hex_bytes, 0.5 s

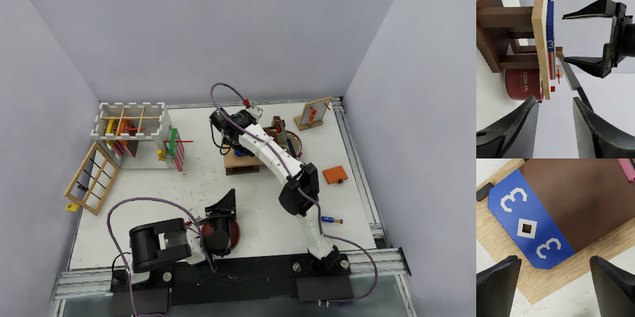R 13 819 513, 25 82 51, 88 2 -47, 71. L -31 851 334, -6 0 100, 0 -100 0, 34. Camera 995, -1 87 49, 100 1 0

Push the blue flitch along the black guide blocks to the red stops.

7CB6C77ED8C08458352F78008008008008008009C2
